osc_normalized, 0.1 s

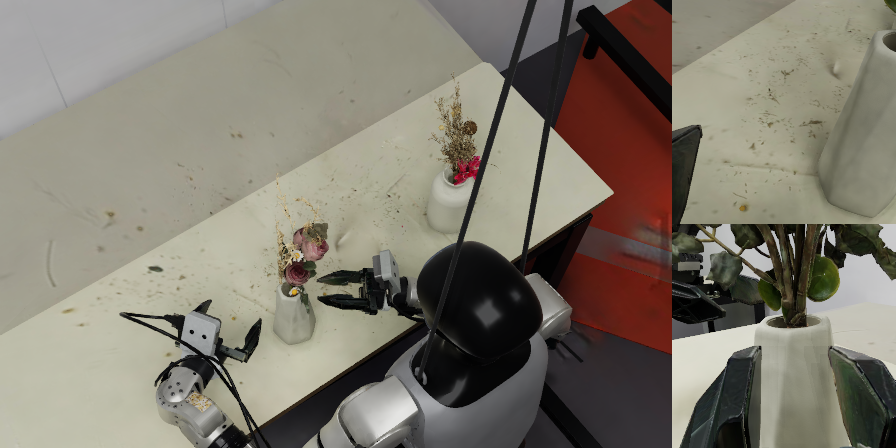R 248 47 137, 53 83 19, 85 -53 -5, 28. L 291 189 139, 52 -83 -21, -84 -54 4, 82. Camera -256 376 1341, 42 -29 -86, -57 -82 0

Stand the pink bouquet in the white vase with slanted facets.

[-0.014, -0.029, -0.005, 0.000, 0.000, 0.000, 0.31, 0.000, 0.000, 0.000, 0.000, 0.000, 0.000, -1.00]
